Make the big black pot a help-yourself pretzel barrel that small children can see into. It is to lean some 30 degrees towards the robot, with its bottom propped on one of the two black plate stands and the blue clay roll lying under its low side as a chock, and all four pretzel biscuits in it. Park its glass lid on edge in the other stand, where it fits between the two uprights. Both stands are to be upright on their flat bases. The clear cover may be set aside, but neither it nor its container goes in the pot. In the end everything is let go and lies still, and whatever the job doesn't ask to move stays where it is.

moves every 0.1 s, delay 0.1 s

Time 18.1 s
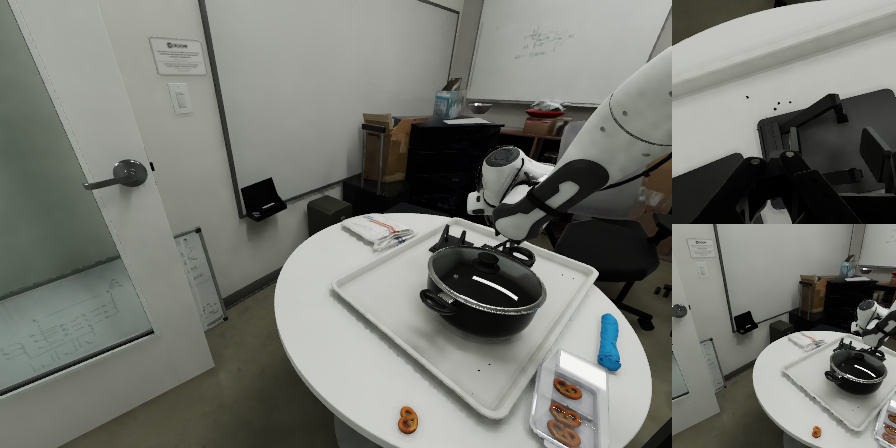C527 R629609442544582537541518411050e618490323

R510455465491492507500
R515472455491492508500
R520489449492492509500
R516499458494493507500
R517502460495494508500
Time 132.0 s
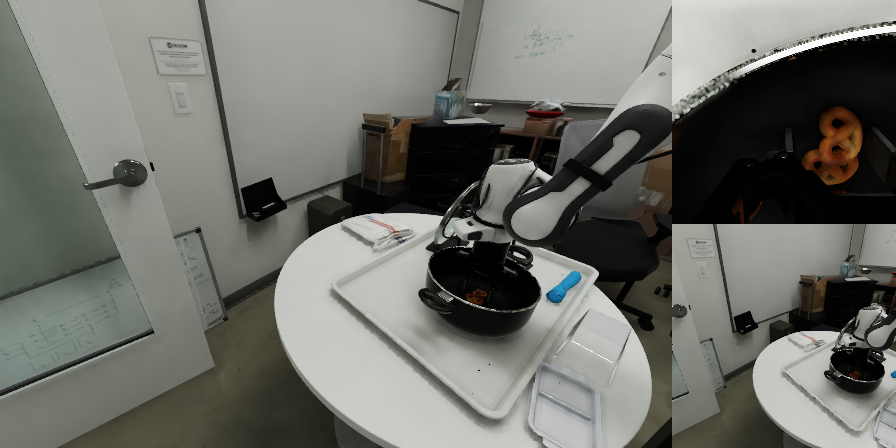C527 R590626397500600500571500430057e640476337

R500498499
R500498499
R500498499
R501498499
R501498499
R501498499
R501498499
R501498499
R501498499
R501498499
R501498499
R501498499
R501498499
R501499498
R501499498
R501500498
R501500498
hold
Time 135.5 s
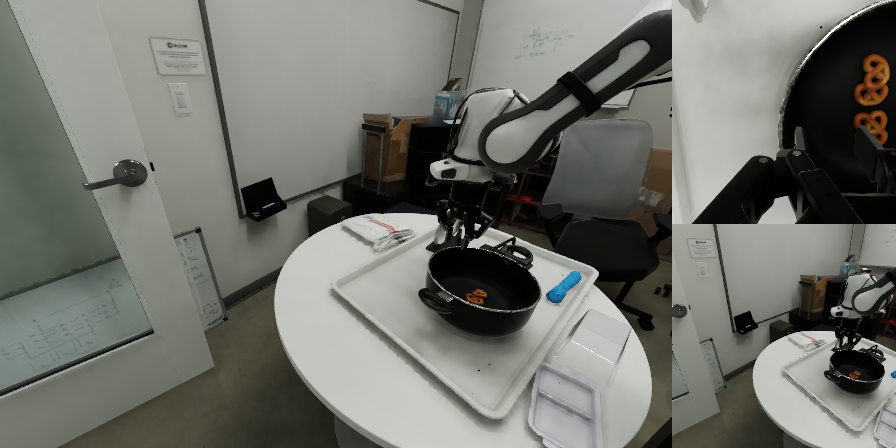C527 R573593407500600502563502422042e637463331

R478512512497504500500
R480511510497504500500
R482510509497503500500
R484509508498503500500
R485509507498503500500
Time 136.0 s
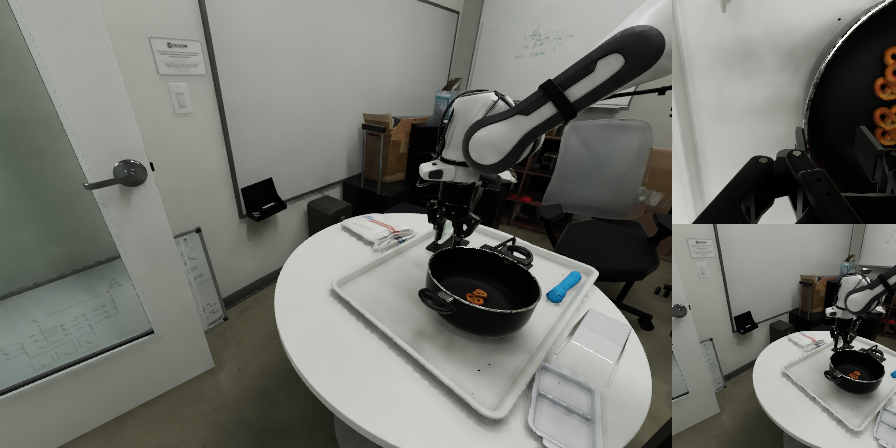C527 R568595410500600502561501421042e635469332

R485509507498503500500
R487509505497503500500
R490508504497503500500
R492508503497503500500
R494507502498503500500
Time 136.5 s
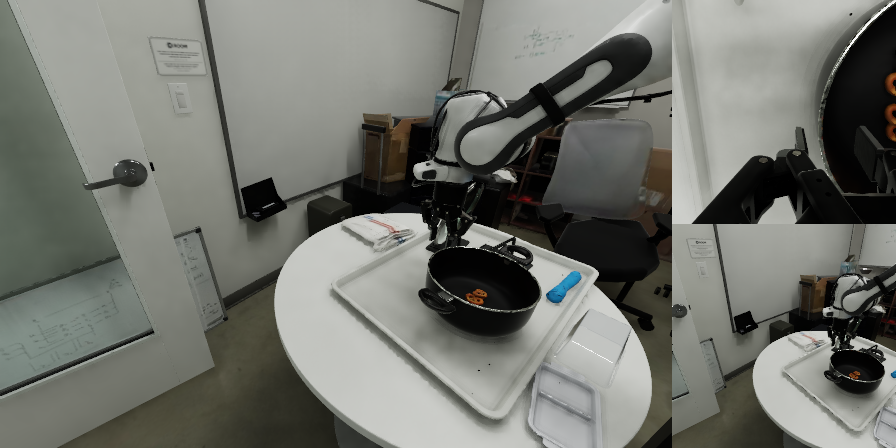C527 R565595411500600502561501421042e633473332

R494507501498503500500
R494506500498502500500
R494505502
R495501504
R496498505
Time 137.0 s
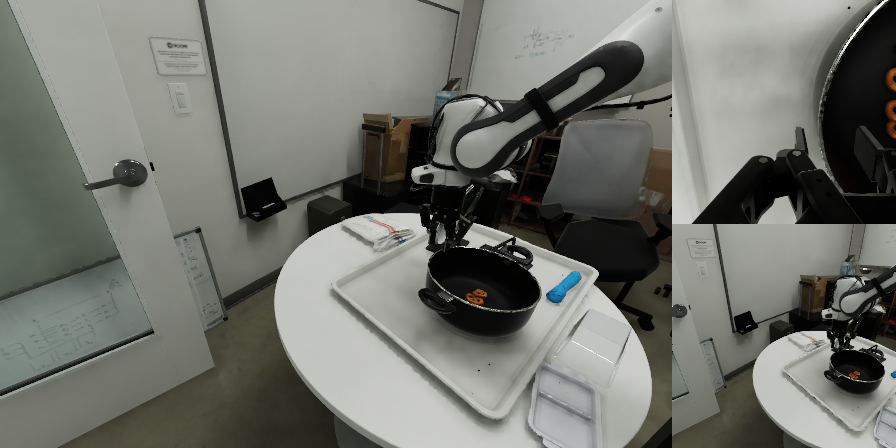C527 R564598411501600499560499420042e632476332

R498496505
R500497503
R501498501
hold
hold
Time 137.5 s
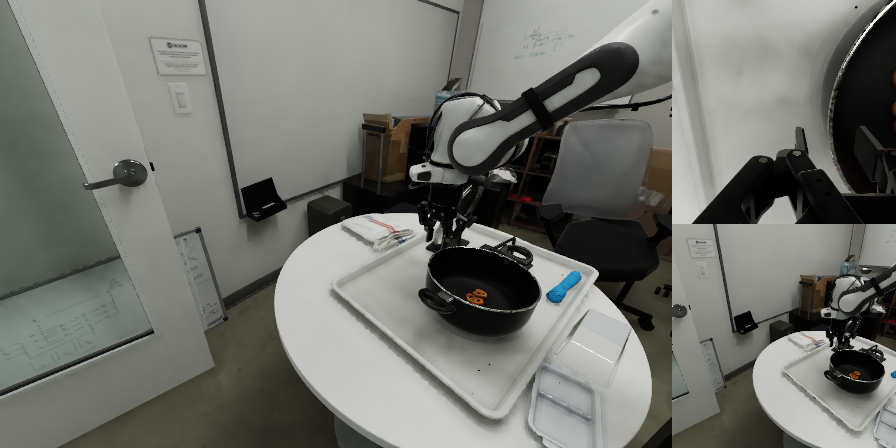C527 R563597412500600500559500419042e632477333

R501500499
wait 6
R502511499
R503520499
R503521499
R501522501
R498520504
R495517507
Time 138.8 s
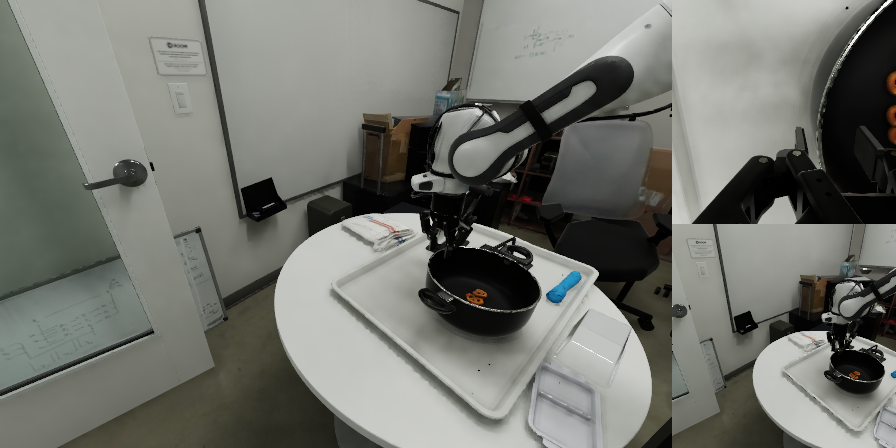C527 R566603410502600498559497419042e632480333

R494515509503500502500
R494514510503500502500
R493510510503500503500
R493510510503500503500
R494510510503499503500
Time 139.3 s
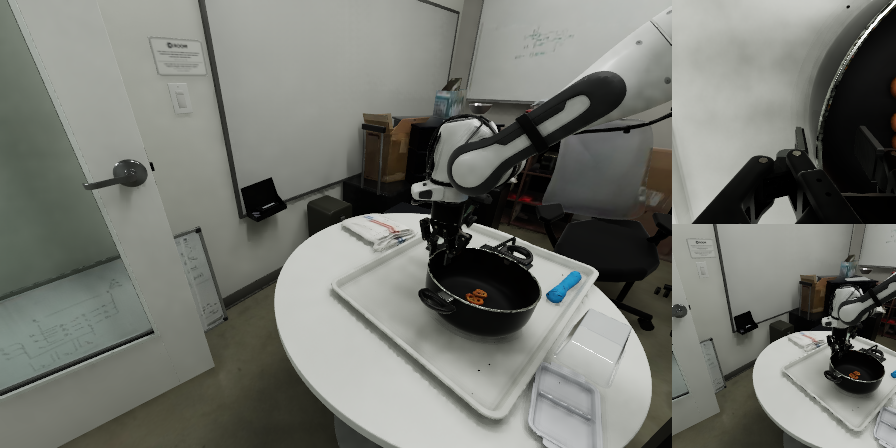C527 R566608410502600497559496419042e631483333

R494511509503499502500
R494509509503499502500
R494507509503499502500
R493504510503499502500
R493502510503499503500
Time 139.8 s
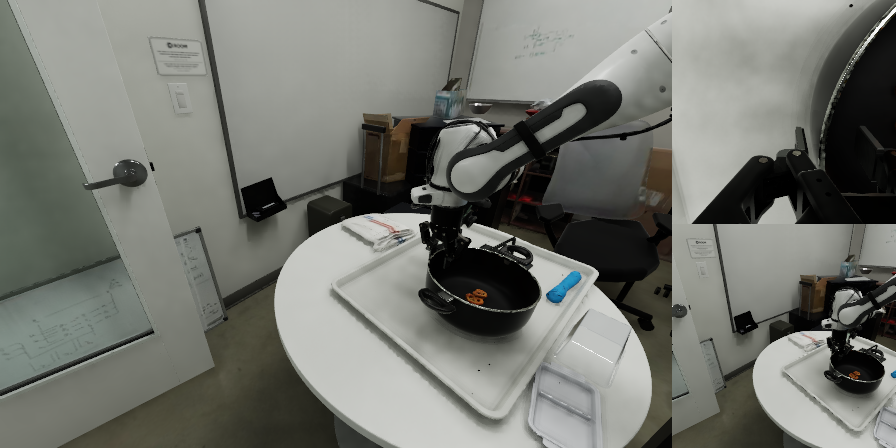C527 R566610410502600497558497419042e631485334

R495502508503499502500
R497502505502499501460
R499501503501499500460
R500500501500499500461
R501500501500499500470
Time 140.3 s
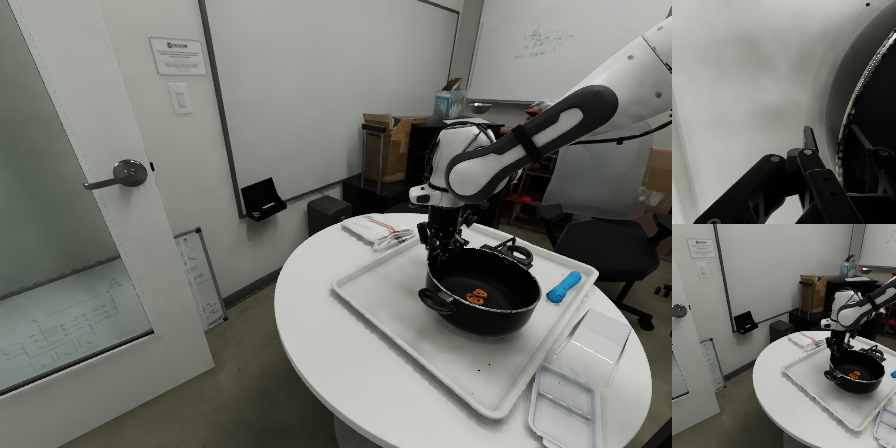C527 R564611412500600500559500419020e631487334

R501499500500499500480
R501500499500500500489
R501499500500500500494
R501499500500500500494
R501499500500500500494
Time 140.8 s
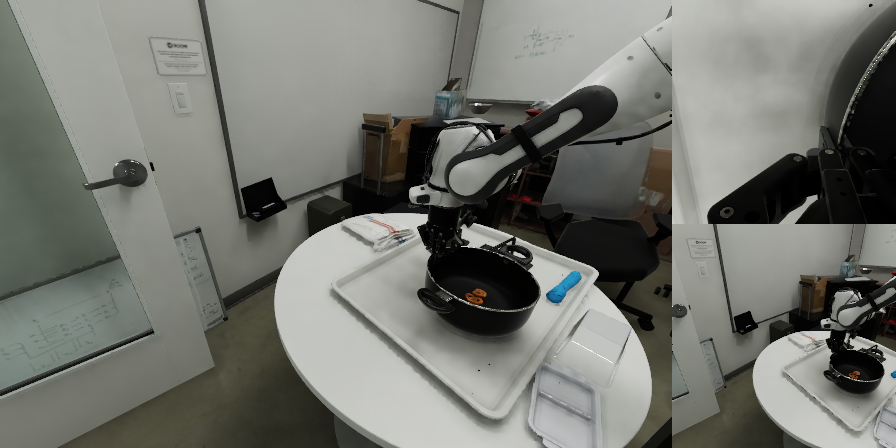C527 R564611412500600500559500420006e631486334

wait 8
R501487499
R501474499
R509454499502501501495
R515435499504501503495
R527423497506501504495
R539417493506501504495
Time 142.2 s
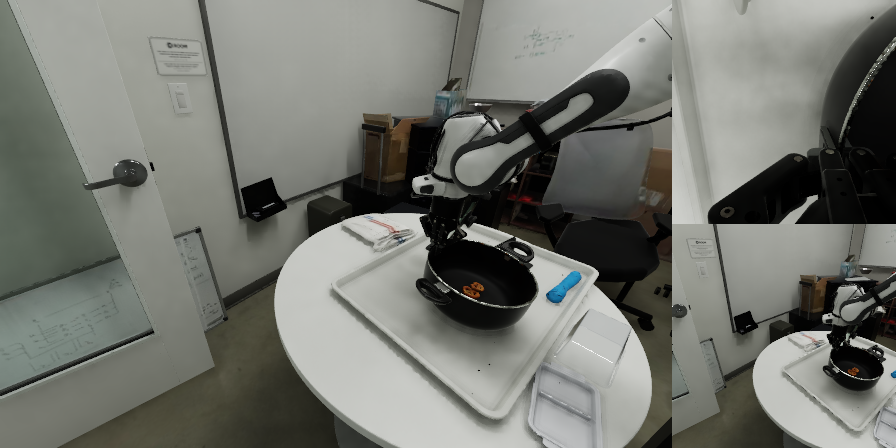C527 R566601416496600506559507420005e634477333

R536435486503501502495
R543440487504501502495
R548443490506500504495
R550452498507500504495
R552459504506499504495
